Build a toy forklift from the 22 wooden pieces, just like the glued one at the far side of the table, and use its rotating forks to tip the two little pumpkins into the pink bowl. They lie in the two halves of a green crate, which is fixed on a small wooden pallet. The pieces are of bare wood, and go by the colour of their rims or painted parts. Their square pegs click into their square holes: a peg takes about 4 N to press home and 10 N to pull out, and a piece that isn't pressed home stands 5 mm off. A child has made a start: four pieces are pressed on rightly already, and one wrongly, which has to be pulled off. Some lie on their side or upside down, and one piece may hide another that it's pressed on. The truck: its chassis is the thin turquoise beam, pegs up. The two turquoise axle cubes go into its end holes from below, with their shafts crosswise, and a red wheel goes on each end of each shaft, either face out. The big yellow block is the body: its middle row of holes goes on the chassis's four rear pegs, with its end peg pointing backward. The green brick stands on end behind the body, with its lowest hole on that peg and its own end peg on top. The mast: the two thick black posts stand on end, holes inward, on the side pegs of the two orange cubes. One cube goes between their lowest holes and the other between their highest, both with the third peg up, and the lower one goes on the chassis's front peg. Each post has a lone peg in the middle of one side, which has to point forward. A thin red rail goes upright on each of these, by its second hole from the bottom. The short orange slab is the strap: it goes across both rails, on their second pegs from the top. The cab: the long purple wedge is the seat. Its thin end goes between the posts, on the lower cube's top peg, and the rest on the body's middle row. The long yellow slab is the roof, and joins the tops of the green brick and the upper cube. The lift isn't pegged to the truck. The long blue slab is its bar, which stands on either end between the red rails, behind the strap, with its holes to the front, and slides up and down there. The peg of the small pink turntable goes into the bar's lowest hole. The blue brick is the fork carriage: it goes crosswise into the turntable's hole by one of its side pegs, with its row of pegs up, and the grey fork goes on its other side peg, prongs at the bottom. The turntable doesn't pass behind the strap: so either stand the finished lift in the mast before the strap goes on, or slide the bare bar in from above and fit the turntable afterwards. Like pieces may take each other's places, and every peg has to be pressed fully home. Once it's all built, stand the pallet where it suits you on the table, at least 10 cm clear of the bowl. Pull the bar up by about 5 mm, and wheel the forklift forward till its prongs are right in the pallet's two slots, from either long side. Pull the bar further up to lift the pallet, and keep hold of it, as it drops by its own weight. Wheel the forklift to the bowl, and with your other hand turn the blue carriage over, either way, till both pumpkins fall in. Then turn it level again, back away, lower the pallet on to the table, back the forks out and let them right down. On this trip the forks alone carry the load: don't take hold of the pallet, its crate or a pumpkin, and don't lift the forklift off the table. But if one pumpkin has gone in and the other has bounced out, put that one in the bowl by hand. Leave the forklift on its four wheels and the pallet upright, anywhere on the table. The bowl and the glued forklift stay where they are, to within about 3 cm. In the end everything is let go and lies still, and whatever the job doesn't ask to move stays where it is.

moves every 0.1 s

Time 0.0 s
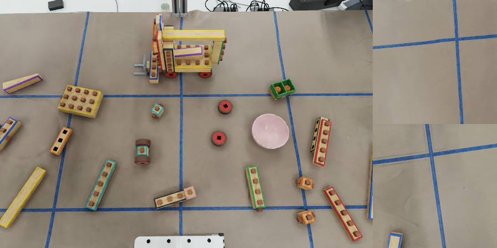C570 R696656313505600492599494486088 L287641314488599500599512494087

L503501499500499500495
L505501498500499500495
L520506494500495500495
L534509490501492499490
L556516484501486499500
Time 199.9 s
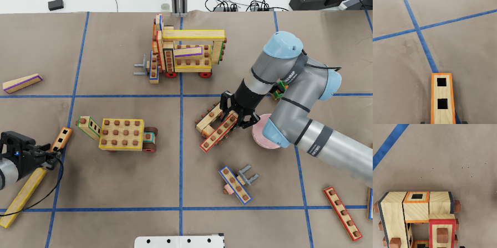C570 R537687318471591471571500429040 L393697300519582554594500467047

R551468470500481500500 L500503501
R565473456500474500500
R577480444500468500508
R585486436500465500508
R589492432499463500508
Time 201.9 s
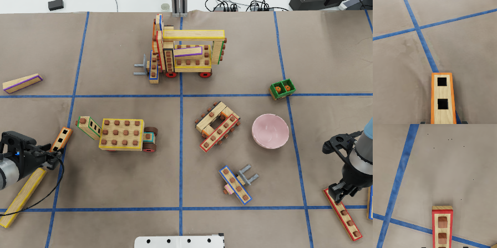C570 R620686259516591461593500537048 L393698301519582554594500467047

hold
hold
hold
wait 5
R503506496 L500500500500501500460
R504511492 L500500500500501500460
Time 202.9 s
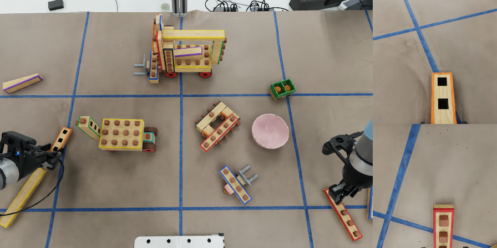C570 R619686259516591461593500537048 L392698301519582554594500466047

R507522485 L500500500500501500460
R509532480
R508536483 L500500500500500500464
R506536488 L500500500500500500469
R504528493 L500500500500500500469
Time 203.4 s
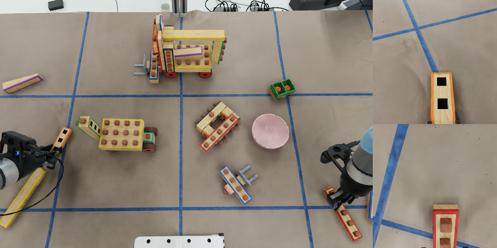C570 R621694255516591461593500537048 L392698301520582554594500466031

R503520496 L500500500500500500469
R501512498
R500507500
R500504500
R500502501
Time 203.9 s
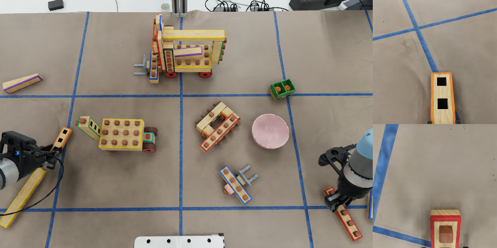C570 R622698253516591461593500537048 L392698301520582554594500466031

hold
hold
hold
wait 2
R500499500500500500460
R500499500500500500460
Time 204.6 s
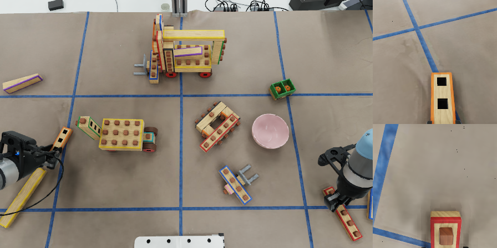C570 R622699254516591461593500537048 L392698301520582554594500466031

R500499500500500500460
hold
R500500500500500500464
R500500500500500500469
R500500500500500500469
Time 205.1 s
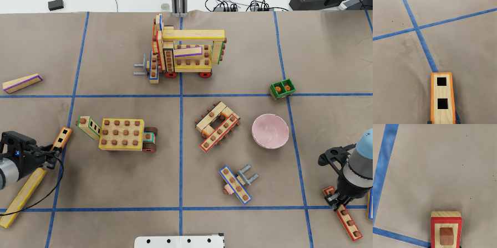C570 R622699254516591461593500537031 L392698301520582554594500466031

R500500500500500500469
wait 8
R500494500
R500488500
R498474501
R497463502
R486458510500505500490
R475457517500509500490
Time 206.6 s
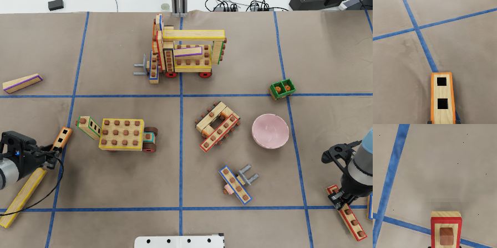C570 R621691255515591461593500536031 L392698301520582554594500466031

R455461531500516500490
R437465543500521500490
R423471553500525500490
R414474560500528500490
R409480564500530500490
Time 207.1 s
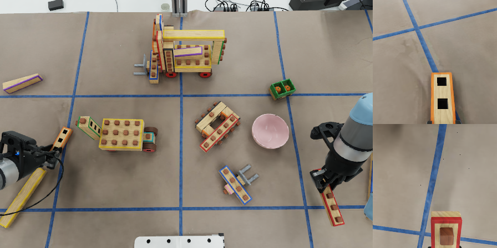C570 R605682265508591459598500519031 L392698301520582554594500466031

R407484566500531500490
R405488567500532500490
R405491567500532500490
R404493568500532500490
R404493568500532500490
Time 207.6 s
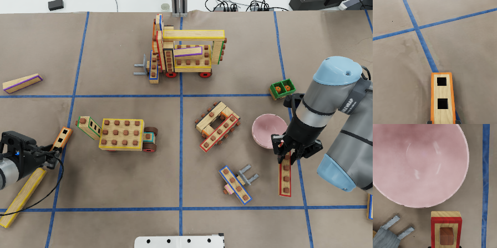C570 R577678285494591459599500486031 L392698301520582554594500466031

R404495568500532501490
R404496568500532501490
R404500568500532501490
R404503568499532500490
R406507566499531500490
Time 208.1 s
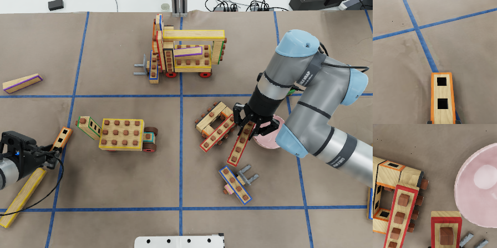C570 R548678305481591463589500454031 L392698301520582554594500466031

R409510564499530500490
R423511554500525500490
R436510545500521500490
R456508530500514500490
R470506518500509500490
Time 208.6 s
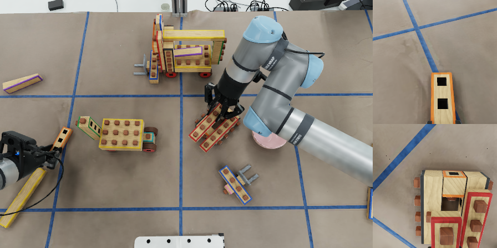C570 R524681322472591470573500431031 L392698301520582554594500466031

R483504510500505500490
R490502504
R495501502
R497501500
R498501499
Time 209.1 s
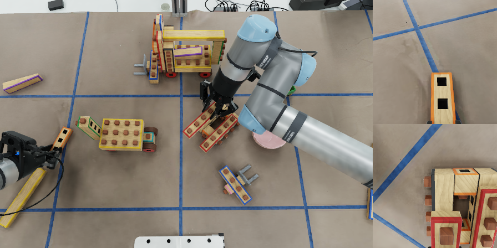C570 R520681324471591471570500429031 L392698301520582554594500466031

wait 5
R501501501
R502503502
R505509505
R508514508
R510516509499500500490
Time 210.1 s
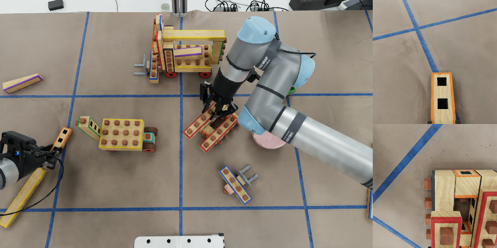C570 R521683324471591471570500429031 L392698301520582554594500466031

R510516509
R508511508
R505507506
R503504505
R502501503
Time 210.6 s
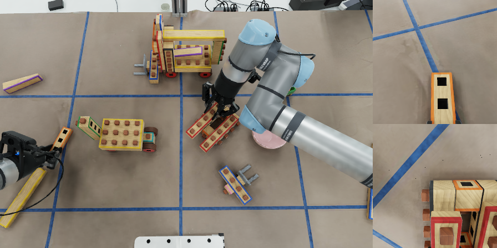C570 R523687326471591470571499429031 L392698301520582554594500466031

R501500503
R501499503
R501499502
R501499502
hold
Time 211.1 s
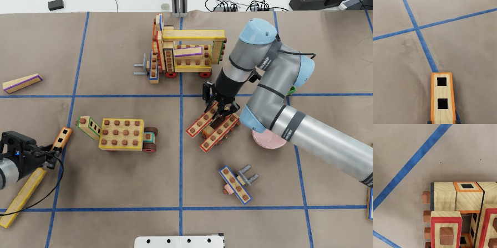C570 R523687327471591470570499429031 L392698301520582554594500466031

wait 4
R499501499501500501490
hold
hold
R501502499
R501502498
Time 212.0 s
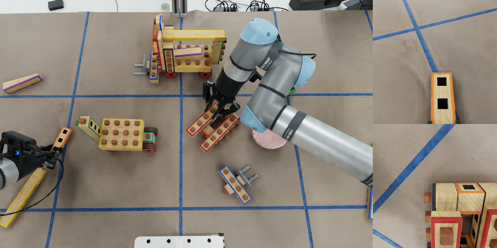C570 R523687327470591471570501429031 L392698301520582554594500466031

R500502498
R500503498
R500503499
R500503500
R500503500
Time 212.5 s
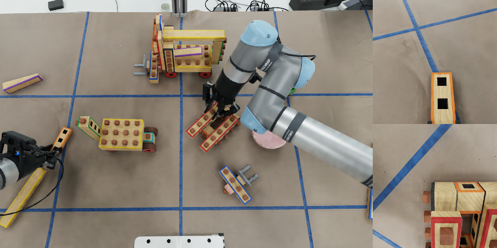C570 R523687327470591471570501429031 L392698301520582554594500466031

R500503501
R499503501
R499502501
R498502501
R498502501
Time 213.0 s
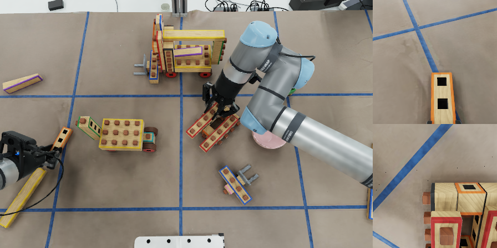C570 R523688327470591471570501429031 L392698301520582554594500466031

R498502501
R498502501
R498501501
R499501501
hold
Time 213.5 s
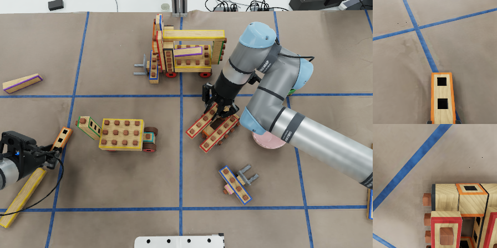C570 R523689327470591471570501429031 L392698301520582554594500466031

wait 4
R500500501
R500501500
R501503500
R501505500
R501506500
R500507500
R500506500
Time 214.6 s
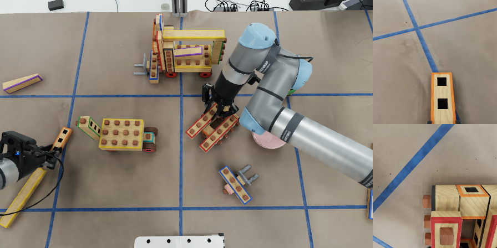C570 R523690327470591471570501429031 L392698301520582554594500466031

R500505500
R500504500
R500502499
R501502499
R501502499
R501502499
R501502499
R501502499
R501502499
R501502499
R501502499
R501502499
R501502499
R501502499
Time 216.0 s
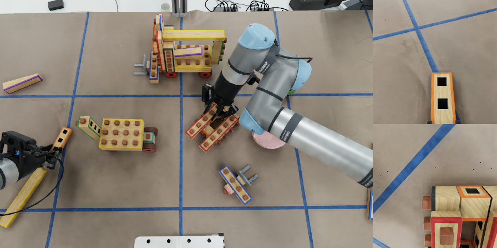C570 R522691327470591471570501429031 L392698301520582554594500466031

R500501499501500500514 L500495500
R500500500501500500510 L500491500
R500500500501500500510 L502476500500499499490
R500500500501500500510 L502463500
R502496501500500500510 L513448499497494492490
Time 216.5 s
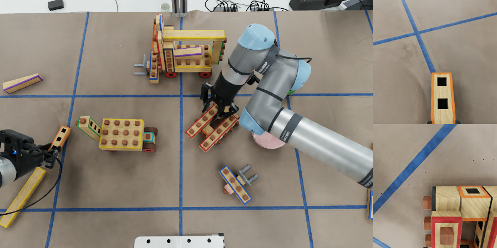C570 R522691327470591472570501429043 L393695301520582554594500466031

R504492502 L524436498495490486490
R508478505501499500500 L543417497490483476490
R513465509502499501500 L559401496486478467490
R514458505510492504500 L573387495482473461490
R513454499517486507500 L582379494478471456490
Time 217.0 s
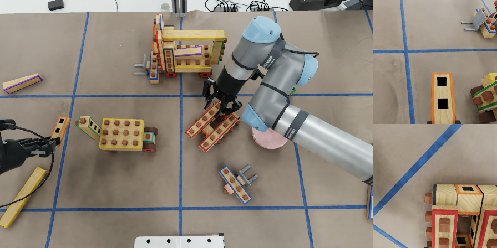C570 R524684328469591473572504431042 L407669300532581550595472485031

R510450487531474512500 L587384493475470455490
R508447477542464517500 L591391493472470454490
R506442468553455521500 L592407492470472455490
R504438461559449523500 L593421492468473456490
R503434457564445525500 L593432492465475457490
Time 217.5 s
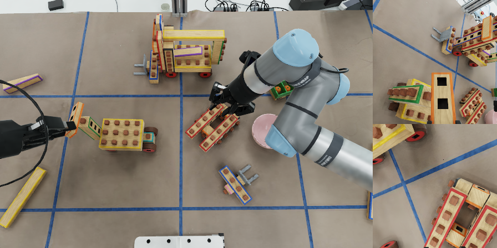C570 R527669322457590500587541473042 L434639298554573541570434526031

R502431455566444526500 L594439493464477459490
R502429453567443527500 L594443493462479460490
R502428452568443527500 L593447493460480462490
R503428451568443527500 L593451493458483464490
R504428450568443527500 L593454493457485466490
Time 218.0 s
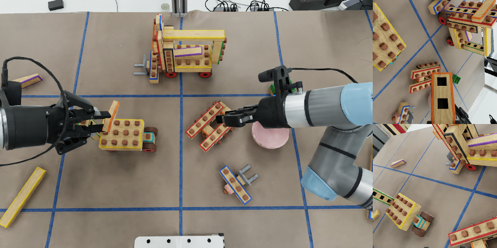C570 R527648308427565520563553557042 L462622296575560529530430565031

R504431451566445526500 L593467493456487468490
R505435452564447526500 L593479493455489470490
R506447459554455522500 L593497493455492473490
R506457467545463518500 L593512492454494474490
R505470478531475512500 L589521492456496478490
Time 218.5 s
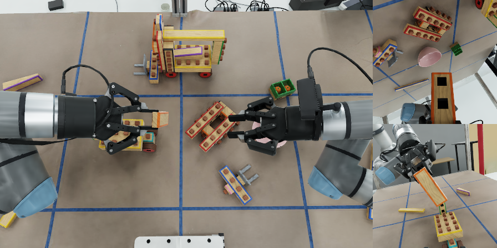C570 R527630295406534506511513598042 L490618295589544514504463593031

R504481486520484508500 L584526492458498481490
R503490493511491504500 L569524493465500485490
R502495497506495502500 L555520494472500489490
R501498499503498501500 L536513496481501493490
L522508497489501496490
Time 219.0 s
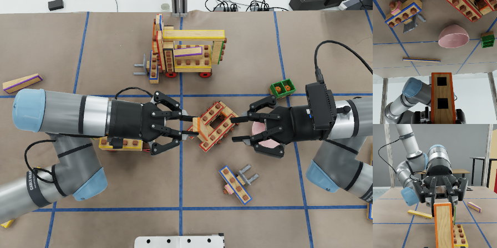C570 R528627292404529500500500600042 L509624293594533502499496600031

L512504498494500498490
L507502499497500499490
L504501499
L502501499
hold
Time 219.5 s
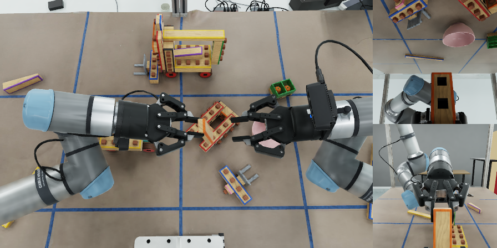C570 R528627292404529500500499600042 L511625293595532501500500600031

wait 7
R493502499
R486504499
R472509499499500500500
R460513500
R458514500
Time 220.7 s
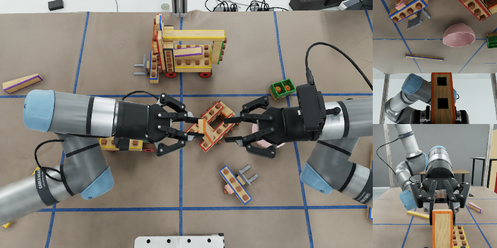C570 R524628292404529500500500600042 L511625293595532501499499600031

R459514500
R469510500
R479507500
R488504500
R493503500
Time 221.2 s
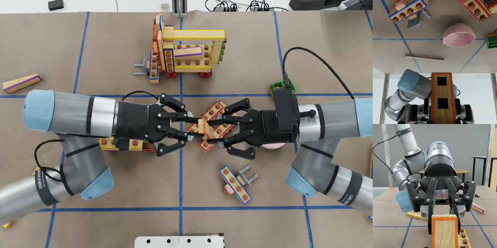C570 R515631292404529500500501600042 L511625293595532501499500600031

R497502500
R498501500
R499501500500500500460
R500500500500500500460
R501500500500500500460
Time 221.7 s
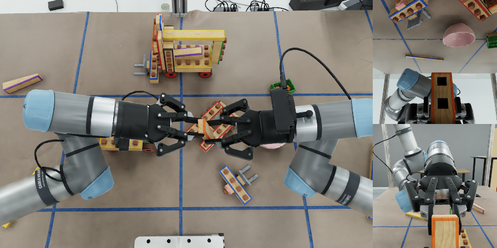C570 R513632292404529500500501600036 L511625293595532501499500600031

hold
R501499500500500500469
R501499500500500500469
R501499500500500500469
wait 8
L500500500500500500514
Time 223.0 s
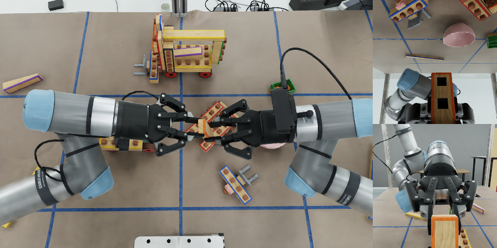C570 R514631292404529500500501600031 L511625292595532501500500600031

L500500500500500500514
L500500500500500500514
L500500500500500500514
L497499500500500500513
L494498500
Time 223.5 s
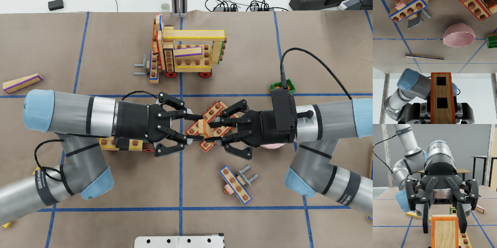C570 R514632292404529500500501600031 L511625293595532501499500600045

L479494501
L465490501501500500500
L454493505508502503500
R500500501 L446498509514503506500
R500503502504499498490 L436510519527506513500
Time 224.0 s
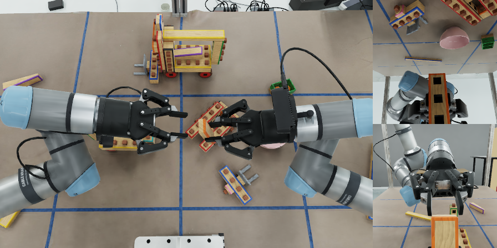C570 R514631292404529500500501600031 L503623293595533501500496600045

R500507504509498496490 L427520527537507518500
R499515508520496490490 L417529534546511524495
R499521511529494484490 L409535540551515528495
R499529515539490478490 L404539542552520532495
R500535518546486473490 L401541544552523534490
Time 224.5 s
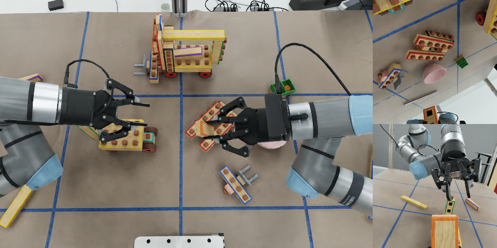C570 R513636295408539504495479598031 L477632304584553511519452586041

R500539519549481469490 L399541545549527535500
R501541520550476466490 L398541545547529536500
R501542519548471465490 L398541545543532537500
R501542520546467463490 L398541545540534537504
R501542519543463463490 L398541545536536537505
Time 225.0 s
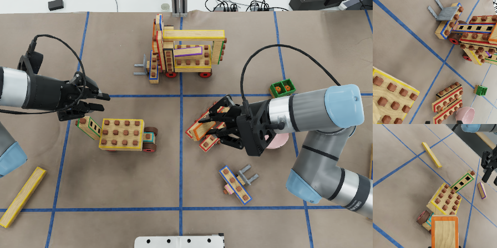C570 R513648302425565511459442570031 L446644318564574520561435545035

R501542519540460462490 L398541545533538537505
R501542519536456462490 L397542545528540537505
R501541519533453461490 L397543545524541537500
R501541519528449462490 L397543544520543536500
R501540519524446462490 L397542544516544535500
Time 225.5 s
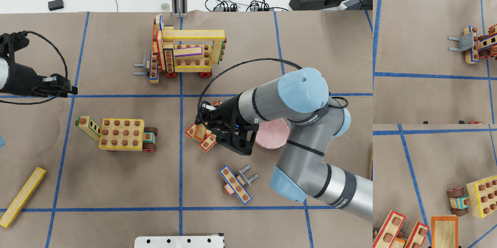C570 R513660309450586511416449518031 L416657332541588523591459495040

R501541519518444462490 L397542544512545533500
R501541518514442462490 L397542544508546532500
R501540518509441464490 L399541544505546529500
R501539517505441465490 L399541544502547528500
R501534515501447470490 L399540544499547525500
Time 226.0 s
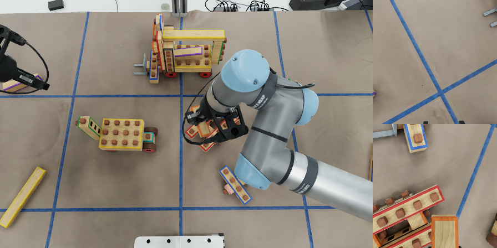C570 R514672315482598505410485459031 L385670345520597517586491449040

R501530512498454475490 L399540544496547523500
R500521508497467482490 L403539542493546520500
R500515504497477488490 L406537541491545517500
R500509502498487493490 L421532534491538513500
R500506500499493496490 L434526528492531510500
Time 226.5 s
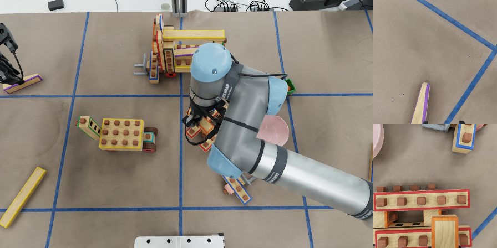C570 R514677318499600501427499431031 L357681358504600505554502416040

R500504499499496498490 L455518519494522506500
R500503498 L471511512496514504500
R499502498 L484506507498508502500
R499501498 L492503504499504501500
L497501502
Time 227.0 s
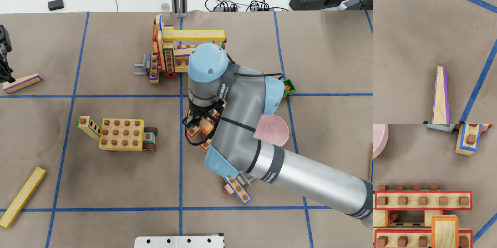C570 R514678318500600500429500429031 L348685361500600500541500409040

hold
hold
hold
hold
R501500500 L502507501
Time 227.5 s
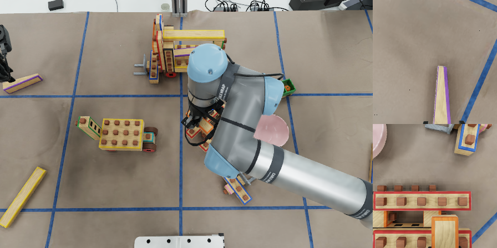C570 R514678318500600500429500429031 L348685362500600500540500409040

R502501500 L504513502
R505504496 L506526503
R509508493 L509538503500499500500
R513511489501501500490 L508540502
R516514486 L506539501
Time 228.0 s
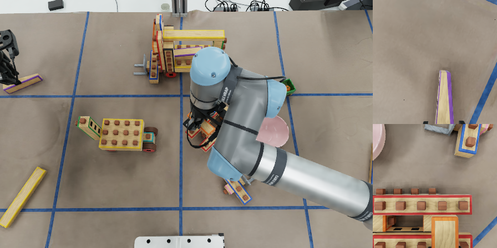C570 R515679317500600500429500430031 L349691363500600500541500409040

R515514486 L504530500
R514513487 L503520499
R511510491 L502512499
R507507494 L502507499
R505504497 L502504499
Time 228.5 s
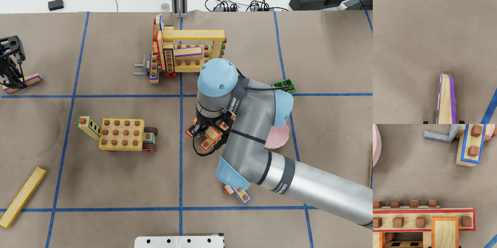C570 R519683313500600500428500430031 L349698363500600500541500409040

R503503498 L502503499
R502502499 L502502499
hold
hold
hold
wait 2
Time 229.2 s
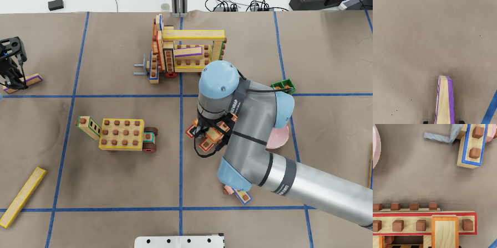C570 R520684312500600501428500430031 L350699363500600500541500409040

R499500500501499500490 L499499500500500500460
L499499500500500500460
L499499500500500500460
hold
R500501500 L499499500500500500471
